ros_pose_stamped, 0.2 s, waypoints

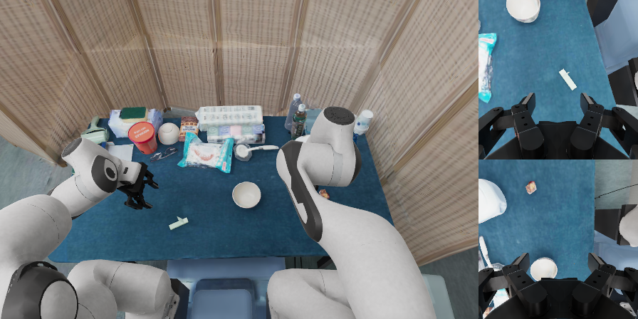R 329 -251 315, -1 3 -100, -100 2 1, 85. L 310 269 204, -1 -42 -91, -99 13 -5, 65. Camera -89 -47 1122, 52 1 -85, 3 -100 1
right_pose: {position: {x: 0.3294, y: -0.2513, z: 0.3146}, orientation: {x: -0.698, y: 0.716, z: 0.012, w: 0.008}}
right_gripper: {position: 0.0849}
left_pose: {position: {x: 0.3105, y: 0.2687, z: 0.2038}, orientation: {x: 0.641, y: -0.736, z: 0.159, w: 0.145}}
left_gripper: {position: 0.0650}

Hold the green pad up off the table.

left_pose: {position: {x: 0.3105, y: 0.2687, z: 0.1838}, orientation: {x: 0.643, y: -0.719, z: 0.191, w: 0.178}}
left_gripper: {position: 0.0608}
